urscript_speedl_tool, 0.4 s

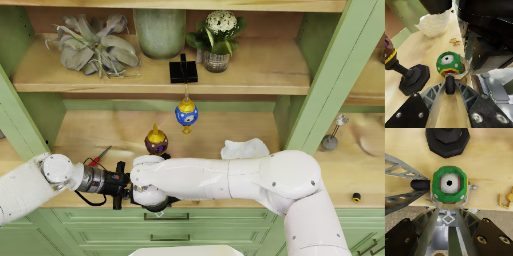R -88 891 424, -1 97 26, 100 -1 7, 34. L -142 879 476, 75 63 18, 2 26 -97, 17. Camera 909, 2 76 65, 100 -2 0

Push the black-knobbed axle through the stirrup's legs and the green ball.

speedl(in_tool([-0.003, 0.015, -0.083, 0.02, 0.00, -0.06]), a=5) # right
rq_move(154) # right
speedl(in_tool([0.000, 0.001, 0.001, 0.00, 0.00, 0.00]), a=5) # left
rq_move(245) # left
